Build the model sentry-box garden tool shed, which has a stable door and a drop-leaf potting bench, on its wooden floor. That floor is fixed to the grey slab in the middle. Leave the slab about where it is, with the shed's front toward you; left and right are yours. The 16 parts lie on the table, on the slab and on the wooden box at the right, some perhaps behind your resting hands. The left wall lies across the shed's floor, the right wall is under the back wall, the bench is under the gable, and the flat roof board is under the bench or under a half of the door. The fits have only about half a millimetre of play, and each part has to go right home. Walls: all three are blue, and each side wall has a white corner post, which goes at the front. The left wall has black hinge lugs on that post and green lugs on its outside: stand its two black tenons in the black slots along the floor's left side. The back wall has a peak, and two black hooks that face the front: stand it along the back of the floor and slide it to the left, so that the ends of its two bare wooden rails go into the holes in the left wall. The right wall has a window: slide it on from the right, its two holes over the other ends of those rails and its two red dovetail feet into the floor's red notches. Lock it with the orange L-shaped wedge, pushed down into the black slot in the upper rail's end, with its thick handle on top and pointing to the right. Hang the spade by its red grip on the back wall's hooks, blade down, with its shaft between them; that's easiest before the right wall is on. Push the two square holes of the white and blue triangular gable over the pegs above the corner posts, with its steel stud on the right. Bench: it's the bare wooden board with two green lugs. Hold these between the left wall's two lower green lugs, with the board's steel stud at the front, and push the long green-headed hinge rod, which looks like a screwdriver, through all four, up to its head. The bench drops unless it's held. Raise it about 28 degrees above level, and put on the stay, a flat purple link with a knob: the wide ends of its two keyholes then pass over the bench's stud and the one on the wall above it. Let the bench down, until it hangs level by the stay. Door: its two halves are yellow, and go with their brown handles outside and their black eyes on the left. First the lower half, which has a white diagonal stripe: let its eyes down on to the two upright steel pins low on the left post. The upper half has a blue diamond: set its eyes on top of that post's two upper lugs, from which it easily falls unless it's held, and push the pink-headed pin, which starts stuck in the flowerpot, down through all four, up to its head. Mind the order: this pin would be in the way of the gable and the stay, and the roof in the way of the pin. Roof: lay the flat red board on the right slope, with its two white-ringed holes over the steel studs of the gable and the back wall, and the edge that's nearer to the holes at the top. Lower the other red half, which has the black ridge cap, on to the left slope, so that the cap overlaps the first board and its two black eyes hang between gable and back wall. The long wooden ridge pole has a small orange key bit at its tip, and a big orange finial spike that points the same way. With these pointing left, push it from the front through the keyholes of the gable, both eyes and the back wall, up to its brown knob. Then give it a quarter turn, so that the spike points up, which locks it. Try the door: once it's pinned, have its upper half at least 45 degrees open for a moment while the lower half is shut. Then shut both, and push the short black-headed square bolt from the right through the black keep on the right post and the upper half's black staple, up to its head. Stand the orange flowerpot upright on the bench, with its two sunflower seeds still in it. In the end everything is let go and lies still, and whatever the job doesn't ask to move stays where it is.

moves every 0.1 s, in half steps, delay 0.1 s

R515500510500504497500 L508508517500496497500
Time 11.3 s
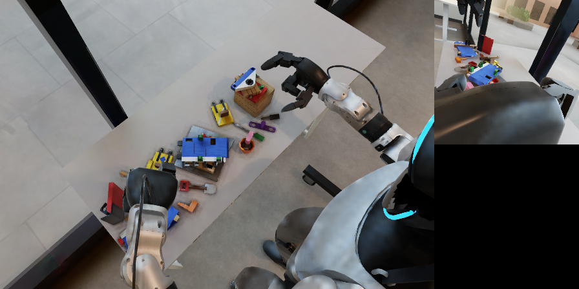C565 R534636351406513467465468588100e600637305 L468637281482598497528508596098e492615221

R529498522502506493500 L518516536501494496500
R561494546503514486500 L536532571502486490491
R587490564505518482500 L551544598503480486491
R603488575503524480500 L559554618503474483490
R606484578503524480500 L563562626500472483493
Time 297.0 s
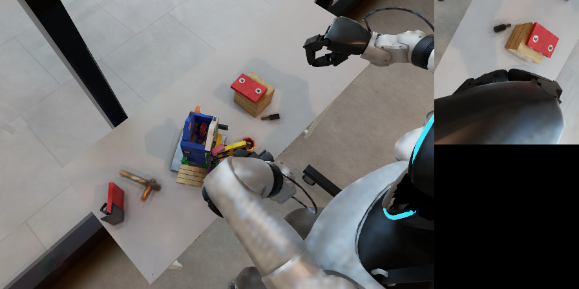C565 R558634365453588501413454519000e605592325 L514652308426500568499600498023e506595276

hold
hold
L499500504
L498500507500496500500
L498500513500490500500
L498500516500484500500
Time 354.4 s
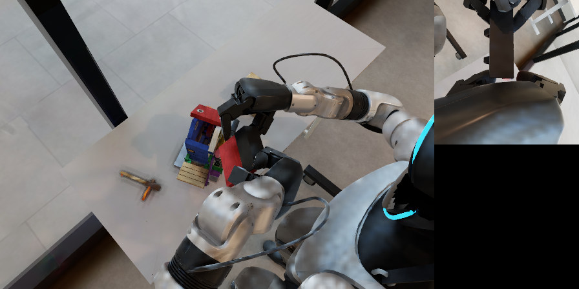C565 R508614304450556434427432498028e584625325 L512613286442564550576565504009e486588233

R500504494500500497486
R501504499499500499491
hold
hold
hold
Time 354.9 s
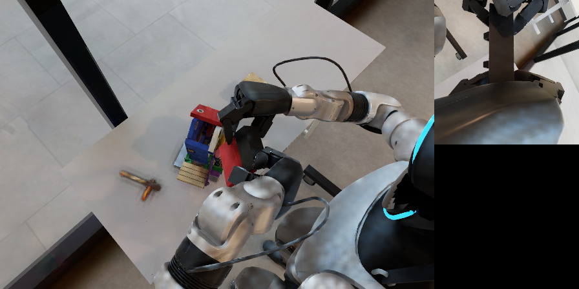C565 R508614302450556435427432498015e584625325 L512613286442564550576565503009e486588233

hold
R500502500500500500487
R500502500500500500487
R500500500500500500494
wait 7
L500500500500500500530
L500500500500500500530
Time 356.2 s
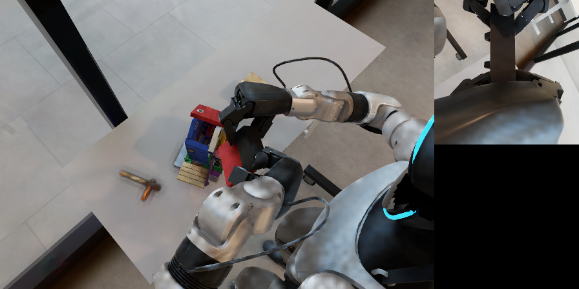C565 R508615302450556434427432498009e584625325 L512613286442564550576565503009e486588233

L500500500500500500523
L500500500500500500515
L500500500500500500510
L500500500500500500508
L500500500500500500506
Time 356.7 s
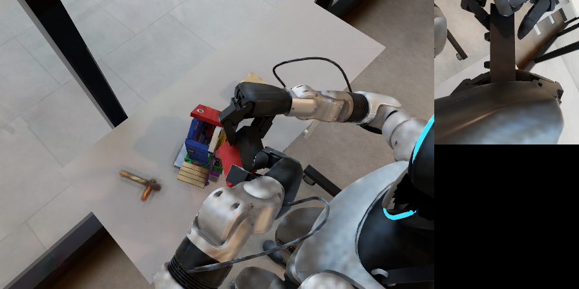C565 R509615302450556434426432498009e584625325 L512613286442564550576565503027e486588233

L500500500500500500505
L500500500500500500505
L500500500500500500505
L504496493500500500505
L509492486
L516482471
L520478461
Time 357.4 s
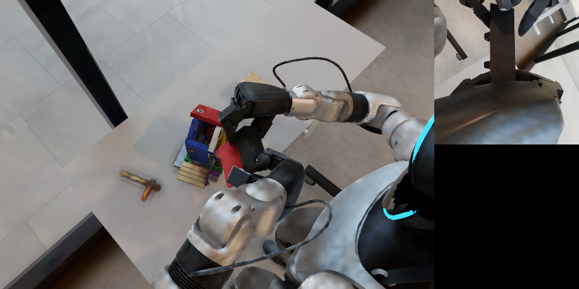C565 R509615302450556434426432498009e584625325 L513612284443565550576565504028e486587231

L516476445
L508476434
R496488507501500504496 L501480438
R493476515501502507496 L501486449
R485448531503504517496 L512486480502502487512
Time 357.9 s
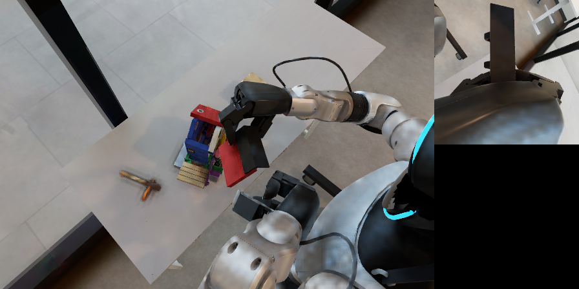C565 R508614303449556435427431498009e583625325 L514607272442564550576565505029e491582218

R482430542502504523496 L517480506506496475512
R484434541501504521496 L531462534514488442525
R488450531500502517496 L536444549517478417523e483516520
R494472517500502508496 L526430558516468398528e483518522
R497486508 L513424560512462394523
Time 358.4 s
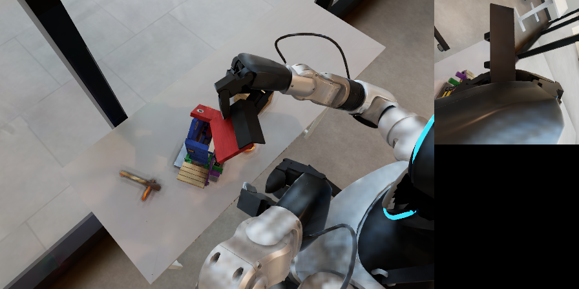C565 R505603310441550437437423498009e580622327 L519599276463577553593535515046e492582216

R500494503 L490426559505456393525
R500494503 L478434558498456391519
R500494503 L461448552486456391521
R500496503 L450456549481456394517
L441474546472460393519
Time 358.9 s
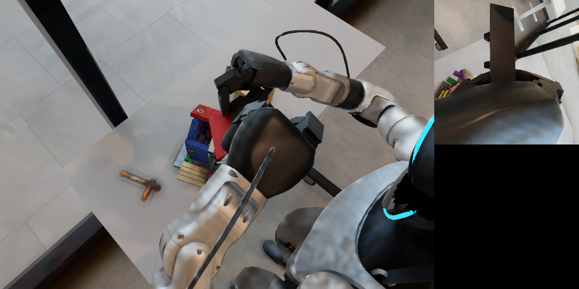C565 R505602310440550437437422498009e580622327 L515584289514586549581461545069e489586221

L437484541468462395515
L439502537461468396518
L439512531456472397514
L446526527454480397514
L452532522452484399511
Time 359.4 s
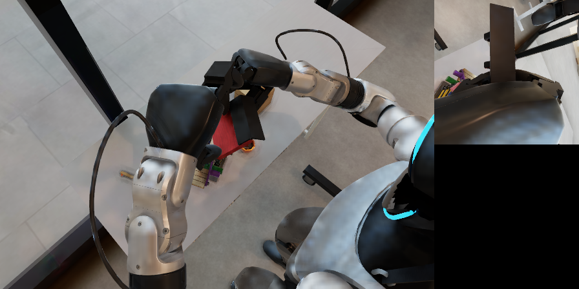C565 R505602310440550437437422498009e580622327 L500584298565566537521437575086e487590226

L463538516452492399509
L471540514449496399507
L481540507452502399505
L487540504452508399505
L497534500458514402500
